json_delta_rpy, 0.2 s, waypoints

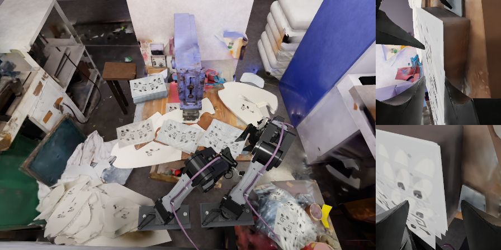R 331 -264 38, 31 49 -82, -48 -66 -58, 69. L 289 -183 57, 66 -68 -32, -27 19 -94, 22. Camera -93 26 1014, 50 -1 -87, -5 -100 -2

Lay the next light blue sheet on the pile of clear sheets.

{"right": {"position": {"x": -7.0, "y": -2.4, "z": -1.5}, "rotation": {"roll": -2.9, "pitch": 1.1, "yaw": 1.5}, "grip": 0.78}, "left": {"position": {"x": 0.0, "y": -0.1, "z": 0.1}, "rotation": {"roll": 0.1, "pitch": 0.0, "yaw": 0.0}}}
